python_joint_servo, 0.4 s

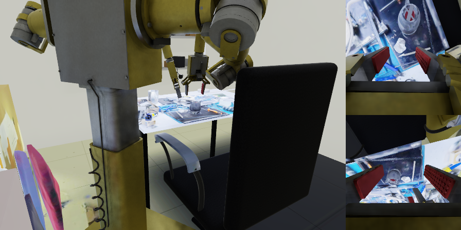R joints -41 104 -145 85 32 -110 23, 497 -81 148, 15 14 -98, -70 72 0, 79. L joints -147 -104 146 -60 -40 88 2, 571 49 115, 14 -23 -96, -86 -51 0, 55. Camera -509 -525 384, 83 47 -31, 50 -87 0
right.servo_j([-0.718, 1.814, -2.527, 1.485, 0.556, -1.912, 0.408])
right.gripper.move(0.079)
left.servo_j([-2.560, -1.819, 2.548, -1.047, -0.701, 1.534, 0.029])
left.gripper.move(0.055)

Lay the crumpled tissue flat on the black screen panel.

finish()
